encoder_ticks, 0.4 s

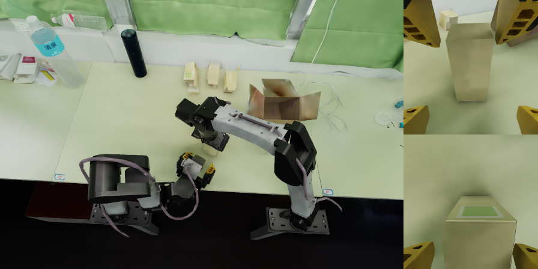R joints 57 118 101 -72 15 84, 256 2 106, 21 -12 -97, -47 -88 1, 65. L joints -78 101 11 68 -48 -16, 183 36 70, 85 -46 -24, -48 -88 -1, 75. Camera -124 31 880, 46 1 -89, 4 -100 1
2691,3392,3196,1229,2217,3006,65,1157,3199,2173,2827,1504,1866,75

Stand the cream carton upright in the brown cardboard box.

2682,3393,3180,1243,2220,2986,58,1157,3199,2173,2827,1504,1866,76
